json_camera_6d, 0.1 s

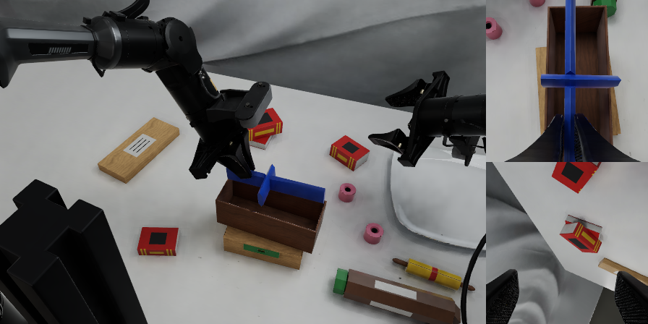R 242 -70 694, -54 -3 84, -45 86 -26, 71. L 3 10 638, 47 72 51, -38 69 -62, 8. Camera 616, 0 -70 -72
{"right": {"position": [0.242, -0.070, 0.694], "rotation": [0.708, 0.517, 0.480, -0.450, 0.855, -0.257], "gripper": 0.071}, "left": {"position": [0.003, 0.010, 0.638], "rotation": [0.799, -0.094, -0.594, -0.379, 0.688, -0.619], "gripper": 0.008}}

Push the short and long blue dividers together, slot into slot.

{"right": {"position": [0.242, -0.068, 0.694], "rotation": [0.709, 0.518, 0.479, -0.451, 0.855, -0.256], "gripper": 0.071}, "left": {"position": [0.003, 0.014, 0.642], "rotation": [0.806, -0.094, -0.584, -0.372, 0.687, -0.624], "gripper": 0.000}}
